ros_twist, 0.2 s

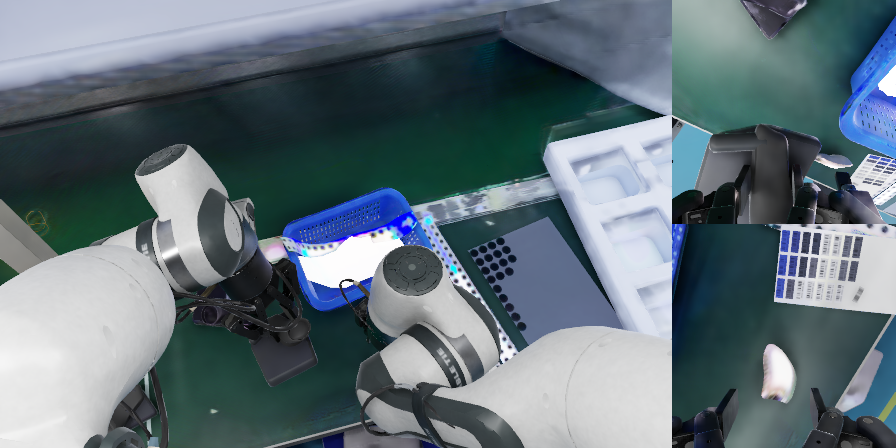R 261 -14 81, 0 1 -100, -91 -42 0, 63. L 330 141 161, -39 -25 -89, 54 -84 0, 39. Camera 37 141 1045, 44 -13 -89, -29 -96 0

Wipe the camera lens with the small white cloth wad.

right_twist: {linear: {x: 0.003, y: -0.004, z: -0.006}, angular: {x: -0.03, y: 0.00, z: -0.02}}
right_gripper: {position: 0.064}
left_twist: {linear: {x: 0.000, y: 0.000, z: 0.000}, angular: {x: 0.00, y: 0.00, z: 0.00}}
left_gripper: {position: 0.000}
